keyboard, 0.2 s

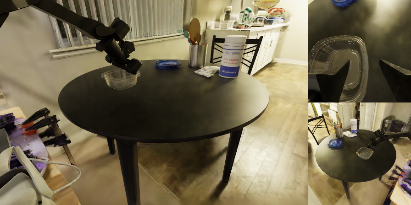R -121 201 728, 32 75 58, 75 17 -63, 59. Camera 295, -1 46 89, 100 3 0

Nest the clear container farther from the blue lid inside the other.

> a6 r33 s13
